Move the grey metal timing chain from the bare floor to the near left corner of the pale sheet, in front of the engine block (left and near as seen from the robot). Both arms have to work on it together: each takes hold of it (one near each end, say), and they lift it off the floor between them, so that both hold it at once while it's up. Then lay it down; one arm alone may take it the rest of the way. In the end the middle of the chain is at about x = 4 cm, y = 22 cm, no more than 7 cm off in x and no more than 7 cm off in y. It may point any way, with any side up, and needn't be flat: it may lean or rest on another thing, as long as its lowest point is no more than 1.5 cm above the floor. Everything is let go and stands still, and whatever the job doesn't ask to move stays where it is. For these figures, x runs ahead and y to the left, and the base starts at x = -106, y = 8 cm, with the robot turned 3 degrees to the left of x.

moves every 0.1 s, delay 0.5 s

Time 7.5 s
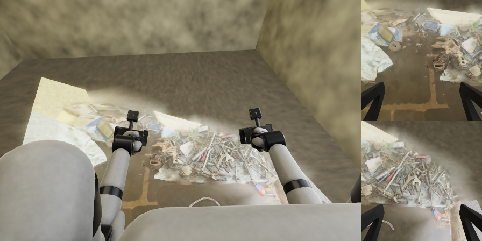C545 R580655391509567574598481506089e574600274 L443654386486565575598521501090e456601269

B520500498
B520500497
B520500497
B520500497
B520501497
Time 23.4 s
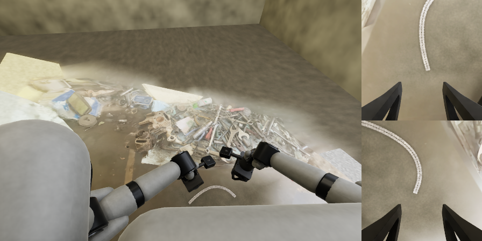C545 R557675349480597511549500587048e598583277 L512676339523596512547500412049e451592278

R497521500e502525500 L499523498e498525501
R498521502e501525500 L499524498e499525501
R500521501e501523500 L496523500e499523500
R500521501e501522500 L497522500e500523500
R498521499e502523500 L497521500e499523501
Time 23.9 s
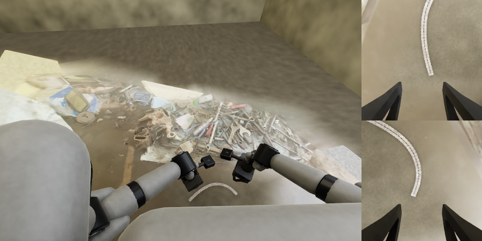C545 R558677348481598510548500588048e597583277 L512677339523596513546500411049e452592278

R497522500e502525500 L499523499e498526501
R498516501e502519500 L499518499e499520501
R500509501e501511500 L496512500e500512500
R500504501e501506500 L497506500e500506500
R500503501e501505500 L498504500e500505500
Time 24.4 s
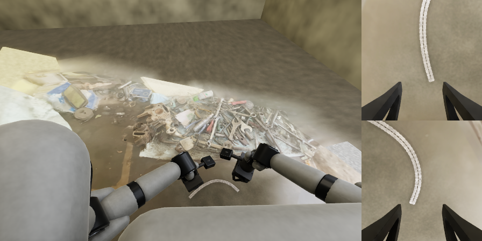C545 R558677348481598510548500588048e597583277 L512677339524596512546500411049e452592278

R499503500e501505500 L497505500e499506501
R500504499e502506500 L497505500e499506501
R499506499e502506500 L499505500e499507501
R499506499e502507500 L500504501e499508501
R498504500e502508500 L499505499e498509501
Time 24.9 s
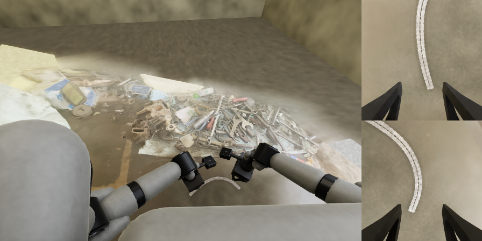C545 R557676349480598510548500588048e597584277 L512677339524596512546500411049e452592278

R498504502e502508500 L499506499e498508501
R500503502e501505501 L496506498e499506500
R499503501e501505500 L498505499e499505500
R500503501e502505500 L498505499e499506501
R500504500e502506500 L497505500e499507501
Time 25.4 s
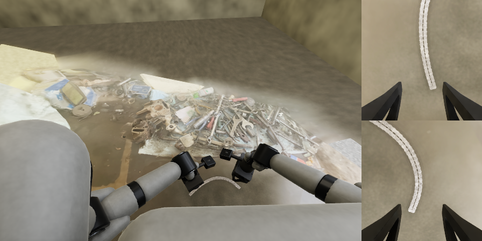C545 R558677348481598510548500588048e597583277 L512677339524596512546500411049e452592278

R498504500e502507500 L498504501e498507501
R499504501e501507500 L499505500e499507501
R500503502e501505500 L497506499e499505500
R499502501e501504500 L498504499e499504500
R498501500e501503500 L497503499e499504500
